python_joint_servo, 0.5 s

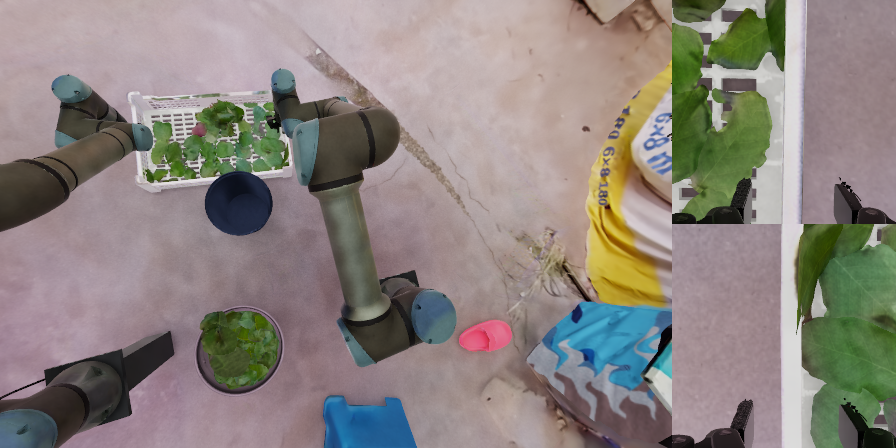R joints 94 -17 70 -143 -91 9, 730 -227 97, 0 0 -100, 7 100 0, 55. L joints 75 -15 64 -139 -90 -11, 771 334 99, -1 0 -100, 7 100 0, 55. Camera 197 -120 1195, 9 -20 -98, -23 -96 17
right.servo_j([1.642, -0.301, 1.216, -2.495, -1.585, 0.151])
right.gripper.move(0.055)
left.servo_j([1.301, -0.268, 1.126, -2.434, -1.579, -0.189])
left.gripper.move(0.055)

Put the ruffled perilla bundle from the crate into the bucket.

right.servo_j([1.653, -0.292, 1.192, -2.500, -1.577, 0.019])
left.servo_j([1.287, -0.264, 1.117, -2.457, -1.590, -0.056])
